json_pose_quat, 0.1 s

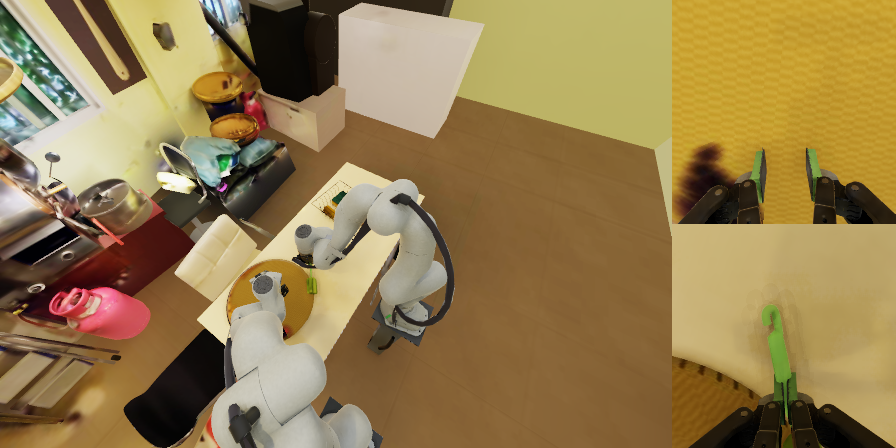R 472 -239 29, 4 -4 -100, -86 -51 -1, 6. L 491 13 58, 17 -6 -98, -31 -95 0, 41. Camera 63 148 1184, 31 -48 -82, -85 -53 0
{"right": {"position": [0.472, -0.239, 0.029], "rotation": [0.007, 0.867, -0.497, 0.026], "gripper": 0.006}, "left": {"position": [0.491, 0.013, 0.058], "rotation": [0.014, 0.984, -0.155, 0.089], "gripper": 0.041}}

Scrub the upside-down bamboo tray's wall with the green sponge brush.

{"right": {"position": [0.511, -0.242, 0.031], "rotation": [0.014, 0.908, -0.419, 0.022], "gripper": 0.000}, "left": {"position": [0.473, 0.023, 0.036], "rotation": [0.011, 0.985, -0.155, 0.068], "gripper": 0.040}}
